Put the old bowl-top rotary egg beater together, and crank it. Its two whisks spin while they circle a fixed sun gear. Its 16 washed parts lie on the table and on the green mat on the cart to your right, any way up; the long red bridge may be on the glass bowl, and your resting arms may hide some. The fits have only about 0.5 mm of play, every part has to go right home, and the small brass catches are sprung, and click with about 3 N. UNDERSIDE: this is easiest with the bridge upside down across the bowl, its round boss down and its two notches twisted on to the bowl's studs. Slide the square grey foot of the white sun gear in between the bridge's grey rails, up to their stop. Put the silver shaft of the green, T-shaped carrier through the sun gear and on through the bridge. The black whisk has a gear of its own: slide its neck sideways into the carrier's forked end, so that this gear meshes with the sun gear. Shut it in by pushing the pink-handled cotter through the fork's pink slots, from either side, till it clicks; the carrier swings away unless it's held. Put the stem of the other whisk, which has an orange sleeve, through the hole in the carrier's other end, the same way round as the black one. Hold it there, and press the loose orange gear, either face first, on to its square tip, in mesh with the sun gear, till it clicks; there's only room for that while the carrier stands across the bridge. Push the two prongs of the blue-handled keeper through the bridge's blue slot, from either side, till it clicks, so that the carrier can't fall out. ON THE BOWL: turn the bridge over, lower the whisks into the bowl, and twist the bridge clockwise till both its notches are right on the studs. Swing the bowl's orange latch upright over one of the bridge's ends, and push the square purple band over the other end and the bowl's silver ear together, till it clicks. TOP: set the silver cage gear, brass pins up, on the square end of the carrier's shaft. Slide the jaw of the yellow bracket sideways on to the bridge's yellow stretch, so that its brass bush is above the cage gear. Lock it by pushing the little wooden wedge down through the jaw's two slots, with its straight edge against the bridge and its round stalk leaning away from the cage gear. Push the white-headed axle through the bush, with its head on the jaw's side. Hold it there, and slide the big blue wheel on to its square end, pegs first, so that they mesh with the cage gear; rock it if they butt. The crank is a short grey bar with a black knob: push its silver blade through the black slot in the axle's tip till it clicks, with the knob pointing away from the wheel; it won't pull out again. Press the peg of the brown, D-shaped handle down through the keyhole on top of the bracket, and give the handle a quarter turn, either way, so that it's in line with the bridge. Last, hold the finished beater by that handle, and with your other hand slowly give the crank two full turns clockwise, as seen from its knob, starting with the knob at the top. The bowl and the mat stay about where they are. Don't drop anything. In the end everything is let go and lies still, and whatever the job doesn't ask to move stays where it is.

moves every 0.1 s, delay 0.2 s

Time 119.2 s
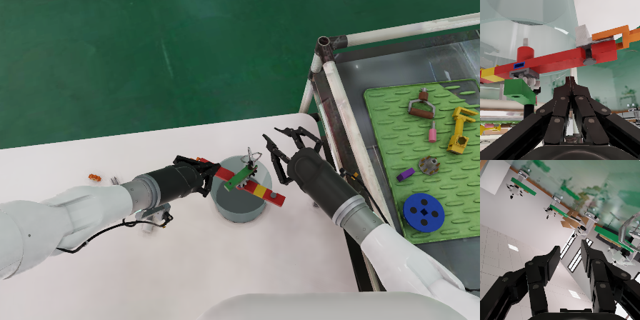C567 R514690349446529579443557440025e602639226 L485723339551570550432496573000e414604261

R515493512502493482500e510463522
R520492512502494482500
R525494509502495482500e508464514
R526495506501495481500
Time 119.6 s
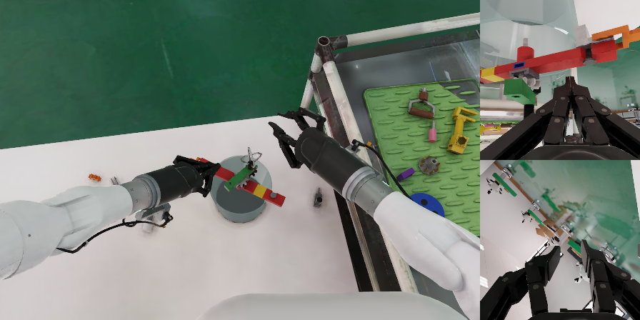C567 R518687354446538575463569438025e604628234 L485723339551570550432496573000e414604261

R529496503501494481500
R529495502501494482500
R532497500500495483500
R534497500500495483500
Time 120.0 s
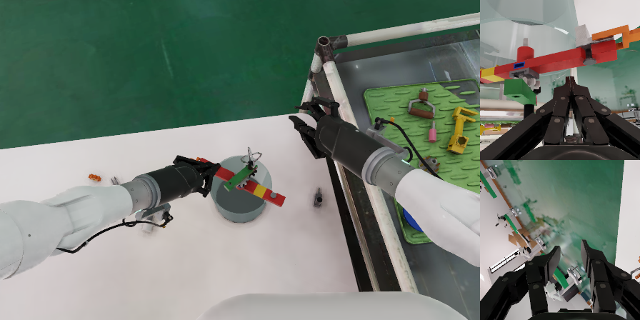C567 R529685357452550573488578439025e607614239 L485723339551570550432496573000e414604261

R535498498500494483500
R535499497500494483500
R535499496499494483500
R535500496499494482500
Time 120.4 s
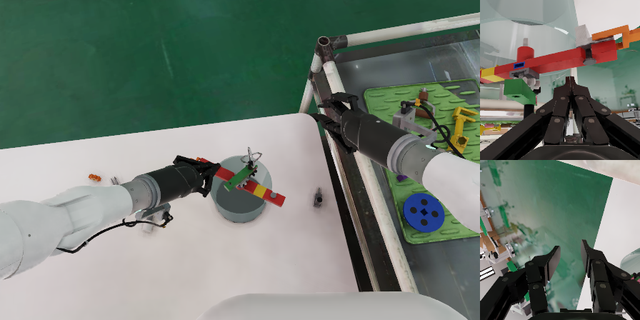C567 R543684357460560570514579440025e608605239 L485723339551570550432496573000e414604261

R536502496499494483500
R537505495499493482500e500495500
R523504496498497490500
R521505497498496491500
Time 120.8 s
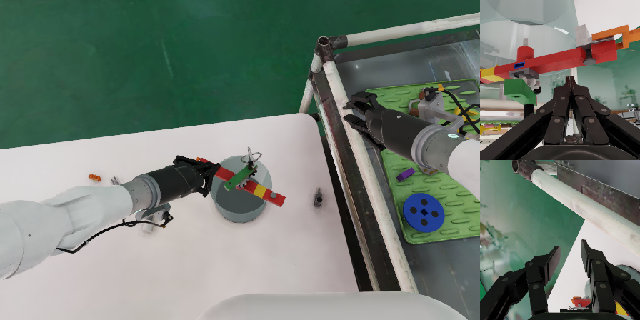C567 R557684356470569566540572443025e609599239 L485723339551570550432496573000e414604261

R527510495498494486500
R521506497499496490500
R519508496499495490500
R527511495497494487500
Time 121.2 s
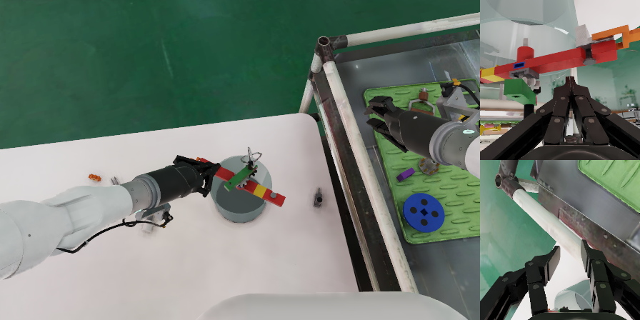C567 R569687354479574563556562445025e609598240 L485723339551570550432496573000e414604261

R523509496498496489500
R521508497498495490500
R526512496497493487500
R522510496497496490500
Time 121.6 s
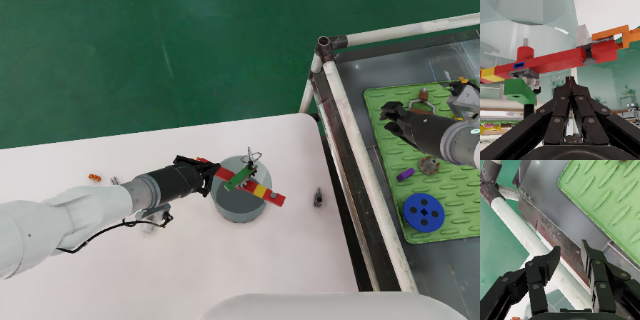C567 R578690353486578561567553448025e608597241 L485723339551570550432496573000e414604261

R520510496497495489500
R526511496497493486500
R522509497497495490500
R521510496497495490500
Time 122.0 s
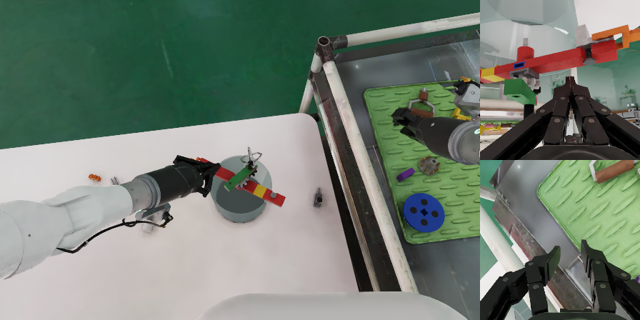C567 R588694352495582558579539452025e606596243 L485723339551570550432496573000e414604261

R526512496496493487500
R519510496497494490500
R518510497497495490500
R521513497496493488500
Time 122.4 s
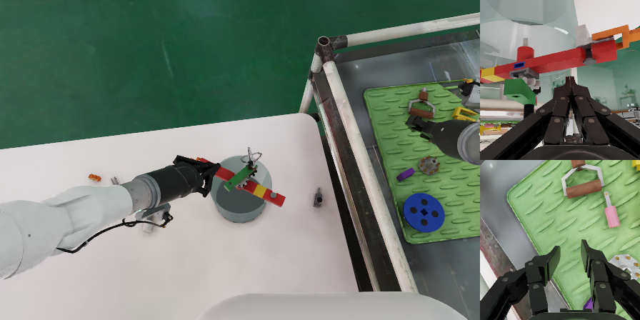C567 R599697351504584555588523458025e604596245 L485723339551570550432496573000e414604261

R517511497496495490500
R512510497496495491500
R511510498496494491500e492508508
R512511498496494491500e492509507
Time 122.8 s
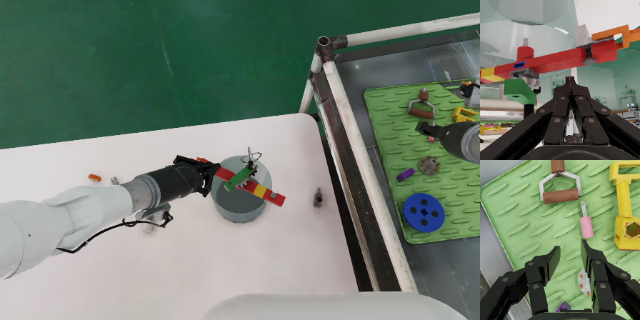C567 R607700351512585552593509464025e602597247 L485723339551570550432496573000e414604261

R507509498497496494500
R501508501498497497500
R501509501499498497500
R500510501499499498500
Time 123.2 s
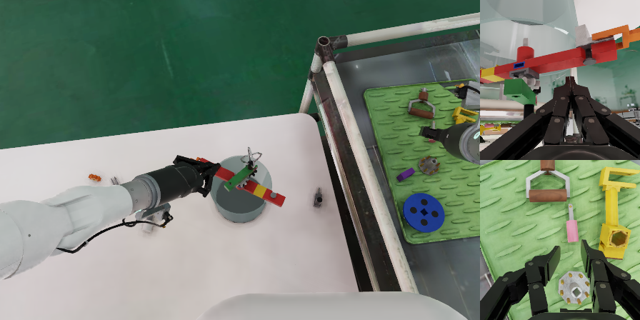C567 R612703351518585550595497470025e599599249 L485723339551570550432496573000e414604261

R499509501498497498500
R500509502498498498500
R499509502499499498500
R496506502
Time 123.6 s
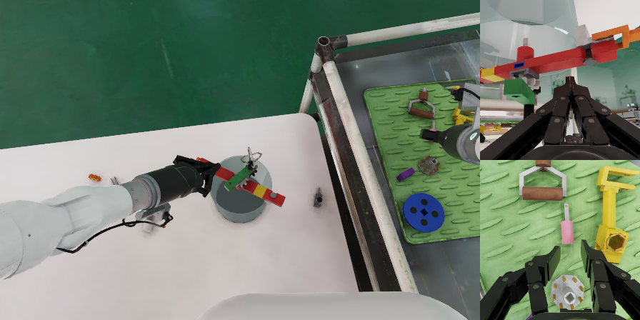C567 R614706351520585549596493472025e597601251 L485723339551570550432496573000e414604261

R497504500
R499502499
R498502499
R498502499
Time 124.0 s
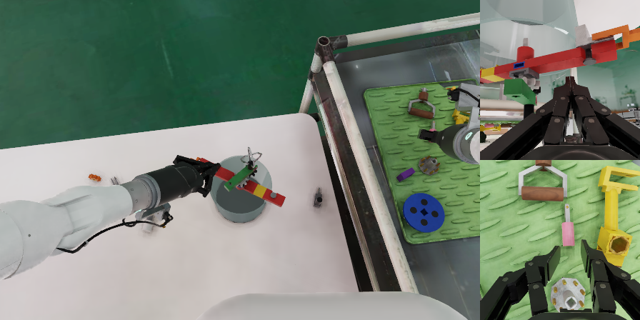C567 R614707352521585548596492473025e595602252 L485723339551570550432496573000e414604261

R498502499
R499502499
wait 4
R501505504 Le505497502
R502509506500499501500 Le505497502
R500510506
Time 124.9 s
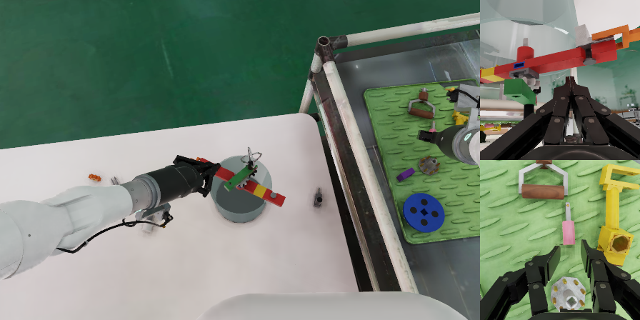C567 R614708352521585548596491473025e595602252 L485723339551570550432496573000e414604261

R499506504
R499505504
R499505505
R500506505
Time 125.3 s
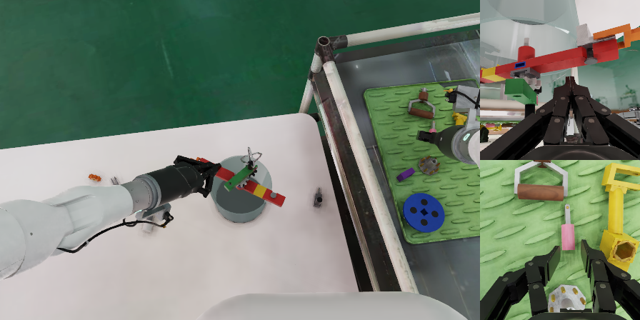C567 R615711354520585548596492474025e593605253 L485723339551570550432496574000e415604261

R499506505501500502500
R499506505
R500504503
R498501502
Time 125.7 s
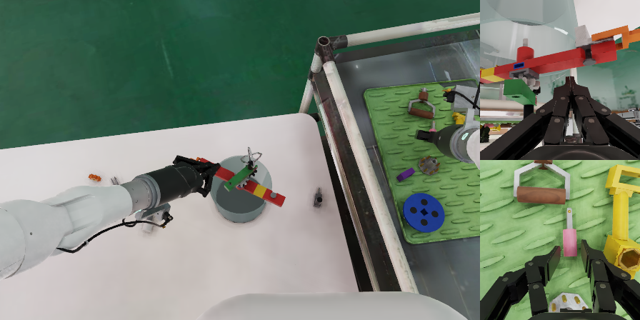C567 R615714355519585549596493474025e590607255 L485723339551570550432497573000e415604262

R498500501
R499499501500500500475
R499499501500500500475
R499499500500500500485
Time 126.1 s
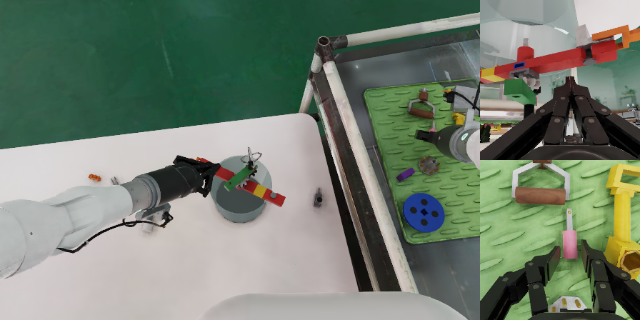C567 R615714356519585549596493474015e589608255 L485723339551570550432497573000e415604262

R499500500500500500487
R501499500500500500487
R501499500500500500487
hold
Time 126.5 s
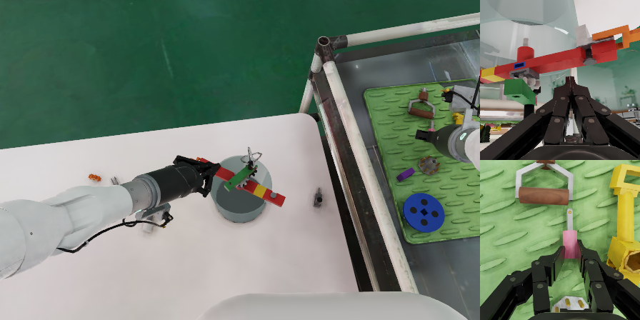C567 R614714356519585549596493474014e589608255 L485723339551570550432497573000e415603262

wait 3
R500485500500499500490 L493490493e490488497
R499469500499497500490 L485480486e476480491
R494455498498492501490 L488466487500500496529
R487452494497489502490 L497457489501501492529
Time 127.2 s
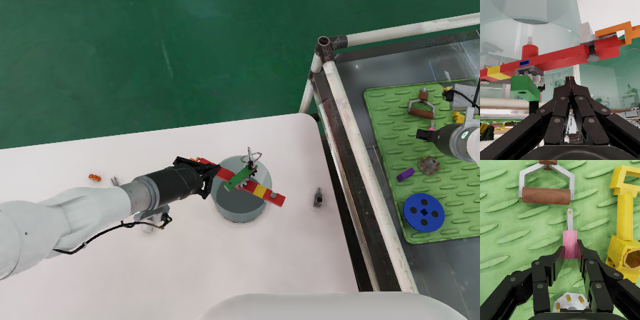C567 R614708356518586549597493477014e591604254 L483719336552570550433496575000e412601260

R479460491498490502490 L514468490504503490522e473503485
R475471490498491502490 L520487489505503490506e476525485
R475479487497490501490 L523500484503502490500
R474483487498491501490 L519511489503499493500
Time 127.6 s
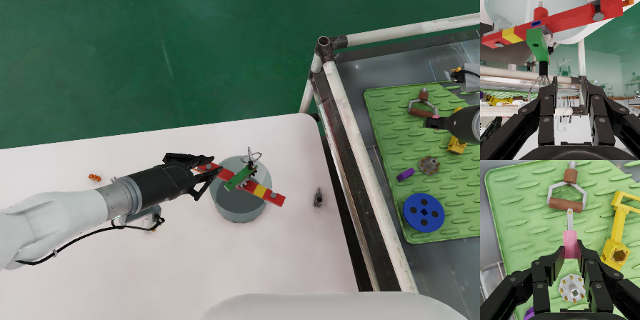C567 R607694353509587548599495490014e595595252 L486706333560561551435499576027e403597256

R469487488499491502490 L516519496504496495500
R469490486499492501490 L512527495502494496500
R470492486499493501490 L509525498500495497500
R468495486499492501490e506501495 L509518504499497497500
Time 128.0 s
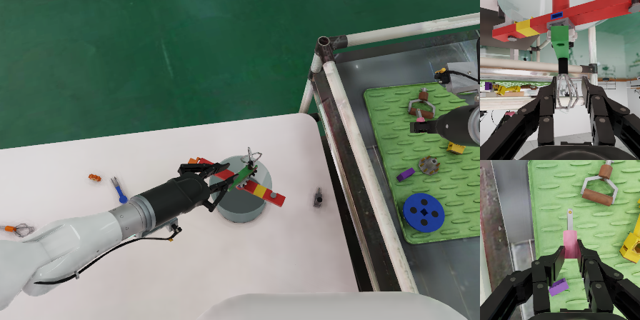C567 R593687347501589546600497504014e600591249 L494711330564552557435498576028e400613251

R469498485499492501490e505503496 L510513507
R468501486499492501490 L506509502
R467503486499493500490 L503505498
R467502487499493501490 L500502499
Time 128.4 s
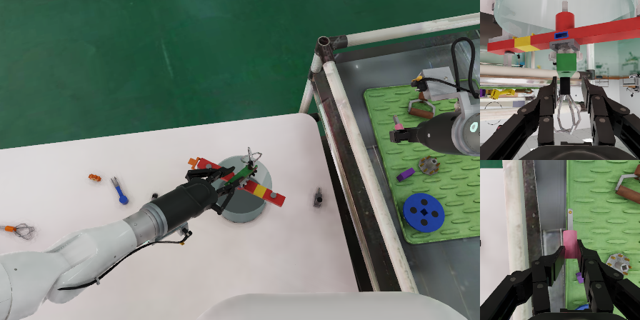C567 R581685342495589545599499514014e602590247 L497716332564550558433500574028e403621251

R466504487499492501490 L500503498
R467506487499493501490 L500503498
R465507487500493501490 L500503498
R466509488499492501490
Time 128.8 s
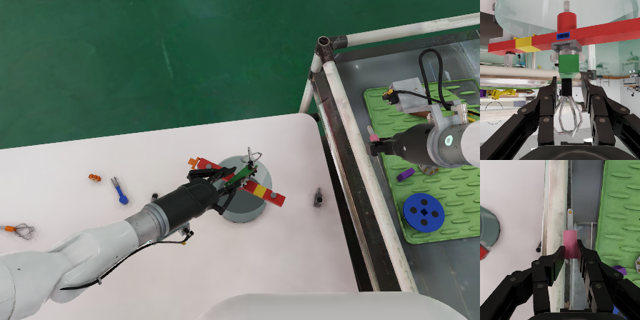C567 R568686337489590543597500524014e602590246 L498717332564550558433500574028e404621251

R466512488498492501490
R465512488498492501490
R463514488498492502490
R464516489498492502490e491514508
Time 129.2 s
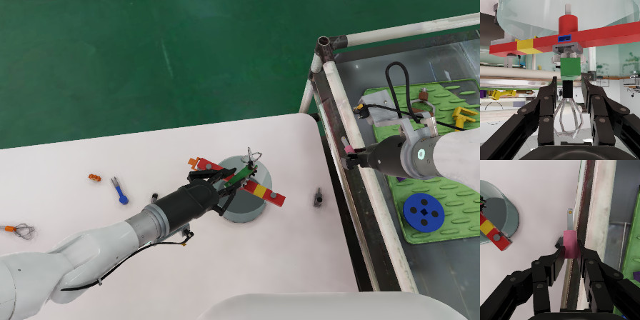C567 R555689332484590540594502533014e601591248 L498717332564550558433500574028e404621251

R465517489497491502490e490515509
R466518489498491502490
R467520490499492502490
R467521491499491502490
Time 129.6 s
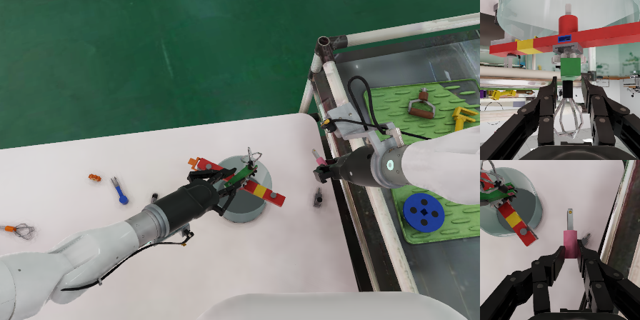C567 R540696327476591535589506545014e597596251 L498717332564550558433500574028e404621251

R469524494500491502490
R470526495502492503490
R472527495502492503490
R478528497503492502490
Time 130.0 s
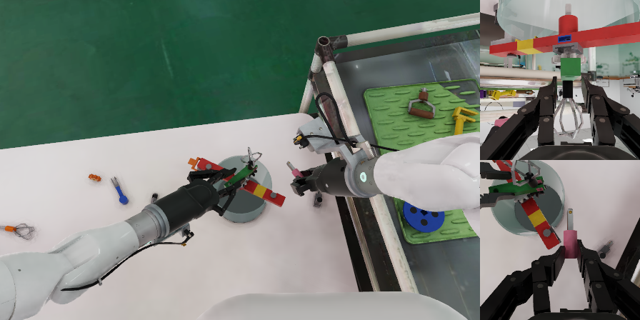C567 R530703325471590533584508554014e594601252 L498717332564550558433500574028e404621251

R484526501503494501490
R488522501503496501490
R490518501503496501490
R494512499502497500490
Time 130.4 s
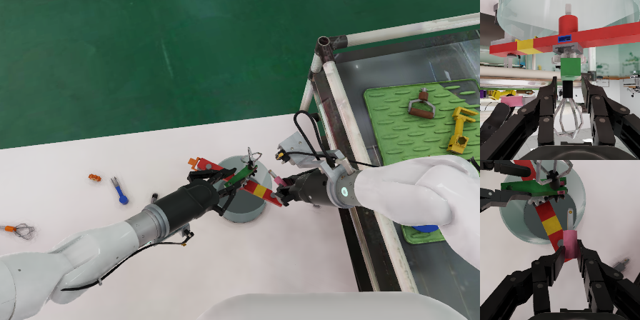C567 R521714325465587534578507562014e593609252 L498717332564550558433500574028e404621251

R495510501
R494508504
R493508504500499501490
R494507503
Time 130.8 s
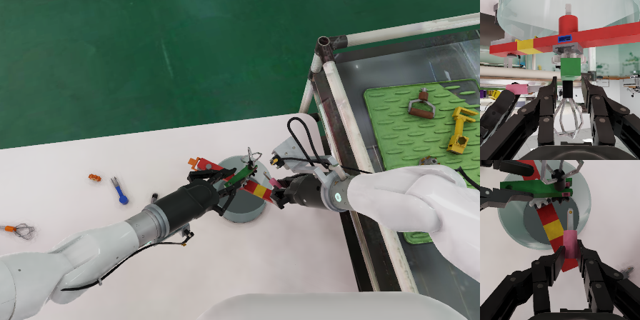C567 R519717325464587535576506564014e592612252 L498717332564550558433500574028e404621251

R494507503499499500490
R493506503
R493505503
R496504501
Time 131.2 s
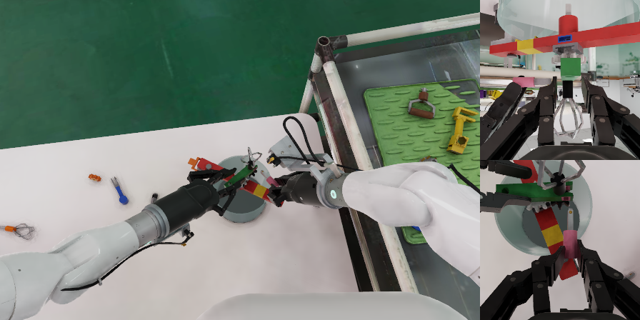C567 R518719327463587534576506565014e590614253 L498717332564550558433500574028e404621251

R497502499
R498502499
R498502499
R498502499
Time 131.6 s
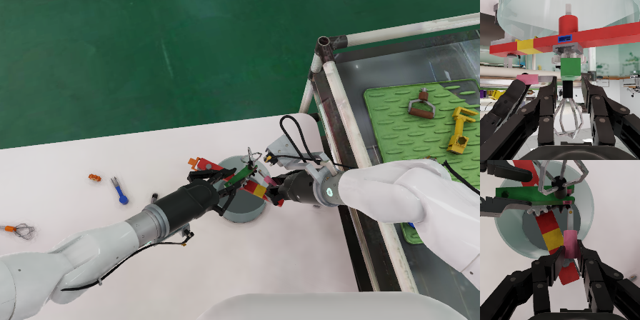C567 R517720328463587534575506565014e588614254 L498717332564550558433500574028e404621251

R498501499
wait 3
L502502502
L505504505
L507505505
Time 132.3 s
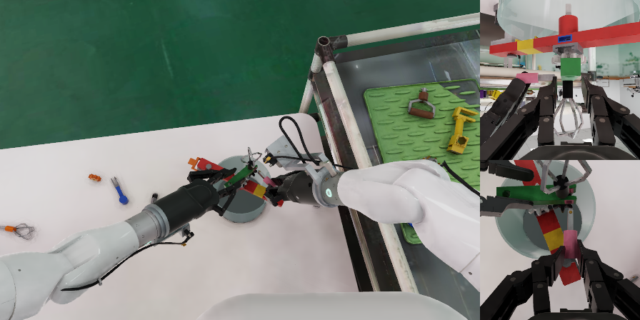C567 R517721327463587533575507565014e588614254 L498717332564550558433500574028e404622251

L507505503
L505504502
L504504502
L504504503
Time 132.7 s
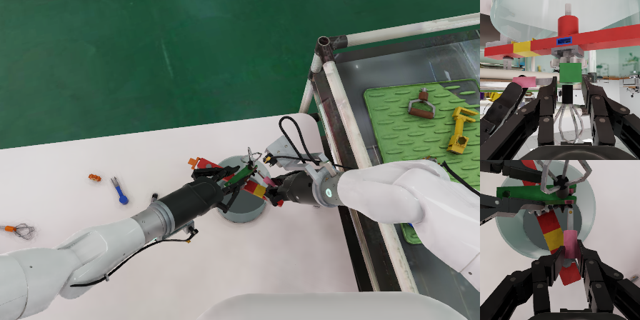C567 R517721327463587533575507565014e588614254 L500719334564550558433500574028e407623252

L505504502
L503502501
hold
L500501500501501500472
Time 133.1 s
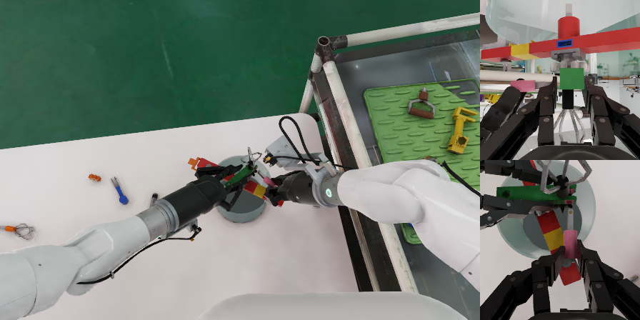C567 R517721327463587533575507565014e588614254 L502720335564550558433500574028e409624253

L500500499500501500472
L500500499500501500482
L499501499500500500483
L499501500500500500483
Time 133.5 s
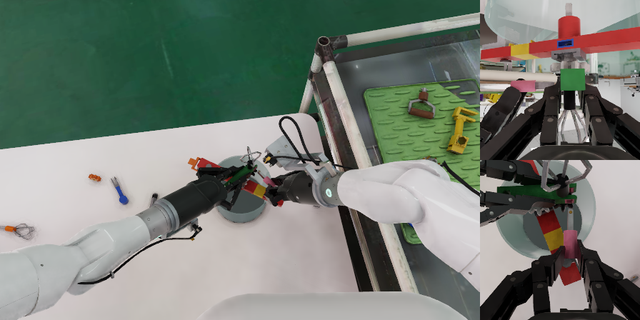C567 R517721327463587533575507565014e588614254 L502720335564550558433500574018e409624253

hold
hold
hold
hold
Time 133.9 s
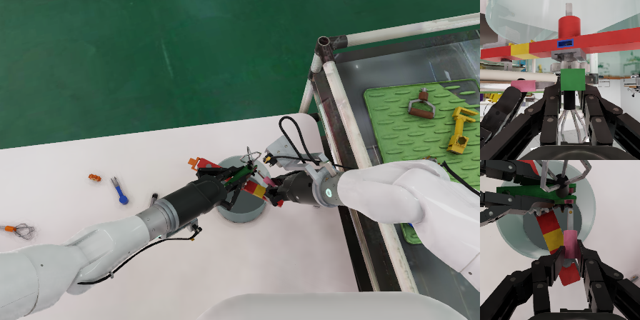C567 R517721327463587533575507565014e588615254 L502720335565550558433501574018e409624253

R498501501503499500490
R497503502505499499490
R498504501
R500502502
R498500504
